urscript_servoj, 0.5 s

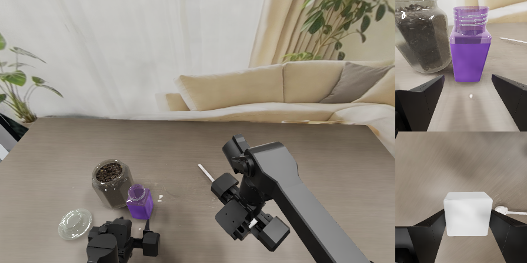R joints 21 110 107 -87 0 -111, 334 -93 160, 0 0 -100, 74 67 0, 54. L joints -2 89 15 49 0 0, 359 207 50, 91 -4 -42, -4 -100 0, 76. Camera 106 17 686, 72 2 -70, 5 -100 2
servoj([0.3751, 1.9192, 1.8659, -1.5166, -0.0024, -1.9357]) # right
rq_move(96) # right
servoj([-0.0401, 1.5496, 0.2664, 0.8522, -0.0013, 0.0014]) # left
rq_move(30) # left

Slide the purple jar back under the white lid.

rq_move(218) # right
servoj([-0.0404, 2.0132, 0.3472, 1.4000, 0.0007, -0.0006]) # left
